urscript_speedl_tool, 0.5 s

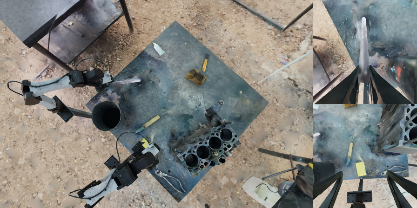R -39 934 -100, 35 88 33, 71 -1 -71, 98. L -328 1087 313, 39 91 15, 34 1 -94, 22. Camera 1249, 0 99 16, 100 0 0

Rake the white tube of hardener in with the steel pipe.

speedl(in_tool([0.000, 0.000, 0.000, 0.00, 0.00, 0.00]), a=5) # right
rq_move(0) # right
speedl(in_tool([-0.007, 0.006, -0.005, -0.01, 0.01, 0.02]), a=5) # left
rq_move(255) # left
